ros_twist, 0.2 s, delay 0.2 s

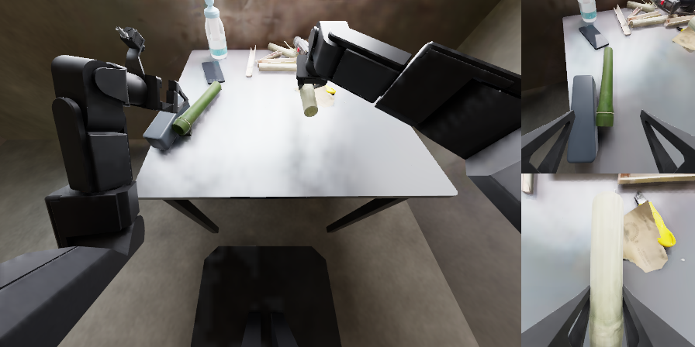R 733 -127 92, 44 0 -90, -1 -100 -1, 38. L 603 272 138, 72 -19 -67, -25 -97 0, 99. Base. Camera 218 24 396, 50 0 -86, 0 -100 0

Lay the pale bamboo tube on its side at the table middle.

right_twist: {linear: {x: 0.077, y: 0.132, z: 0.009}, angular: {x: -0.01, y: -0.04, z: 0.08}}
right_gripper: {position: 0.000}
left_twist: {linear: {x: 0.000, y: 0.000, z: 0.000}, angular: {x: 0.00, y: 0.00, z: 0.00}}
left_gripper: {position: 0.099}
cmd_vel: {linear: {x: 0.000, y: 0.000}, angular: {z: 0.00}}
